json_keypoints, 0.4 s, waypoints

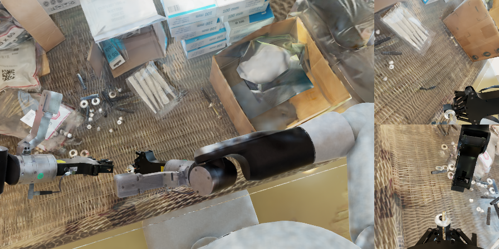R 299 141 102, 33 67 -67, 94 -18 28, 4. L 321 198 142, -3 -66 -75, -49 -64 59, 10. Camera 183 36 932, 22 -6 -97, -26 -96 0
{"right": {"points": [260.1, 60.6, 182.4, 288.2, 142.9, 98.9, 310.5, 138.7, 105.6]}, "left": {"points": [325.0, 277.5, 231.8, 313.5, 188.8, 150.5, 328.2, 208.2, 132.8]}}

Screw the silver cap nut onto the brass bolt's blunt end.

{"right": {"points": [260.5, 60.3, 182.3, 289.6, 142.7, 99.4, 308.5, 139.3, 105.0]}, "left": {"points": [285.0, 267.4, 226.7, 290.9, 174.3, 150.5, 295.8, 188.0, 136.8]}}
